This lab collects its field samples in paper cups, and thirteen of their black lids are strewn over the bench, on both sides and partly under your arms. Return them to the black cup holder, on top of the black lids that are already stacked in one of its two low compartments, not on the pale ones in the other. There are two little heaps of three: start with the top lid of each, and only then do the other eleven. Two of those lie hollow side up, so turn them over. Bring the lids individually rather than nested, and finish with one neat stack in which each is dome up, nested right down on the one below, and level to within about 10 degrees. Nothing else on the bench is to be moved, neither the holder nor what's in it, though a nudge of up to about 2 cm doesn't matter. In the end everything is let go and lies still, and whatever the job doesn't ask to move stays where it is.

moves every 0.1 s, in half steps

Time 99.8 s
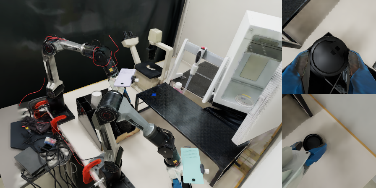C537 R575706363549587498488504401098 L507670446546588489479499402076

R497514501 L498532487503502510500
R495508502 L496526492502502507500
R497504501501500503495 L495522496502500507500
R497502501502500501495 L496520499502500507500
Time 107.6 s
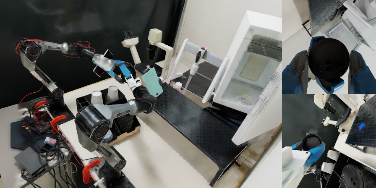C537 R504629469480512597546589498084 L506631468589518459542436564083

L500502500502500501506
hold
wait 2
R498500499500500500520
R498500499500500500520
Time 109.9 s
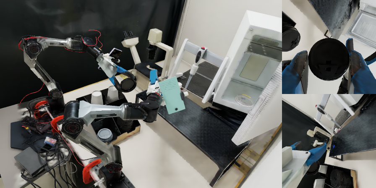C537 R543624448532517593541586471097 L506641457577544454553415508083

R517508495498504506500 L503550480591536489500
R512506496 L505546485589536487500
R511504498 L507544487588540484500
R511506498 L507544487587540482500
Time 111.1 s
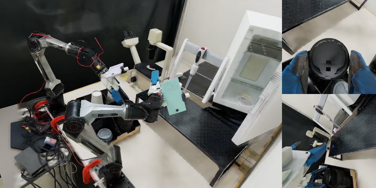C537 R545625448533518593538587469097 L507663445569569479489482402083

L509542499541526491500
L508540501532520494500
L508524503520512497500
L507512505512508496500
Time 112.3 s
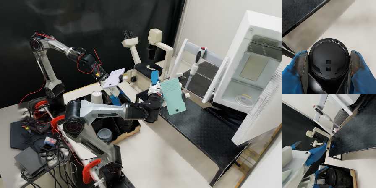C537 R545625448533518593538587469097 L508669445569570484478500403083

hold
L496510499499500502500
L492520497501502504500
L494526498502502507500
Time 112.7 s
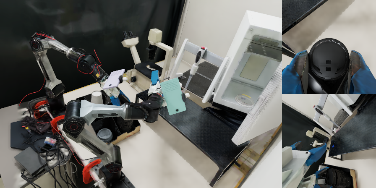C537 R545625448533518593538587469097 L507670445568571484478500403083

L496524499502502507500
L498522499502500507500
L498518499
L498518499501500504500
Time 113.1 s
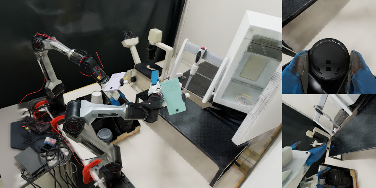C537 R545625448533518593538587469097 L507674445566573485477501403083

L498516499501500504500
L498512499
L498506499
hold
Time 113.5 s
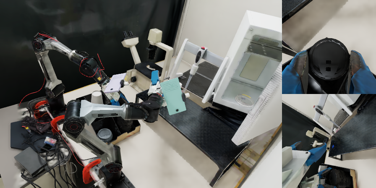C537 R545625448533518593538587469097 L507675445565574485477501403083

hold
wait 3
L498502499499500502517
L498502499499500502517
L498502499499500502510
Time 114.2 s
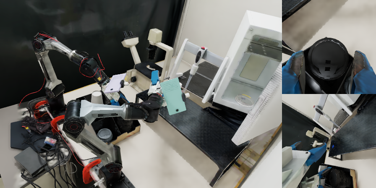C537 R545625448533518593538587469097 L507676444565575485477500403098

hold
hold
hold
L499474502498500493500
L499448502496500488500
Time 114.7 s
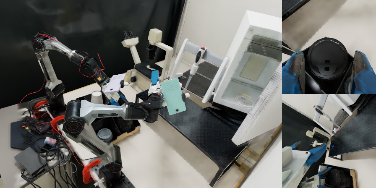C537 R545625448533518593538587469097 L507675444565574484477500403098

L493412525493494478500
L488388551491488471500
L480384593490478469500
L473392624490470469500
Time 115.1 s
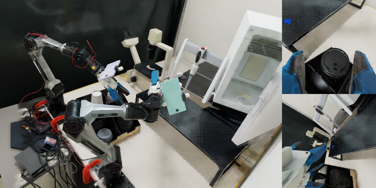C537 R545625448533518593538587469097 L505658453577562486484498401098

L471416624494468475500
L474434605497472480500
L483464562496484488500
L491484533498492493500
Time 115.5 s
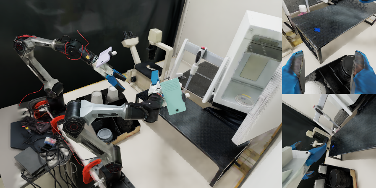C537 R545625448533518593538587469097 L502648469584554496498496400098

L494496511
L497496501
L500492500
L501490498
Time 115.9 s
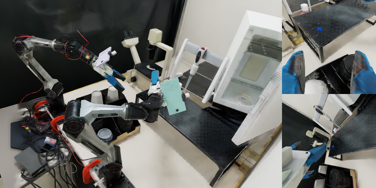C537 R545625448533518593538587469097 L502648470584554497498496400098

L500492500
L500494500
L503496499
L503496499
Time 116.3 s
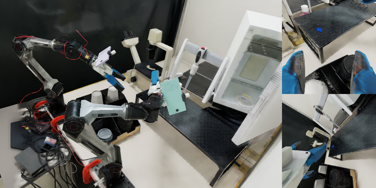C537 R545625448533518593538587469097 L501648470585553496498496400098

hold
hold
hold
hold
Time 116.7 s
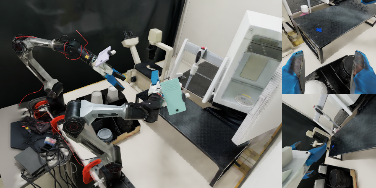C537 R545625448533518593538587469097 L501647469585553496498496400098

hold
hold
hold
hold
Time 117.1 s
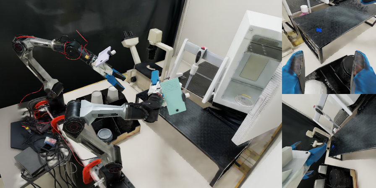C537 R545625448533518593538587469097 L501647469585553496498496400098

hold
hold
hold
hold
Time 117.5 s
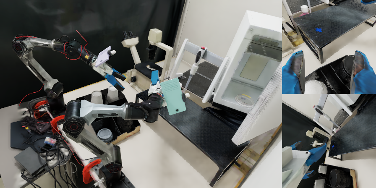C537 R545625448533518593538587469097 L501647469585553496498496400098

hold
hold
hold
hold
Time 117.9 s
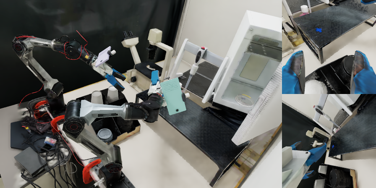C537 R545625448533518593538587469097 L501647469585553496498496400098

done
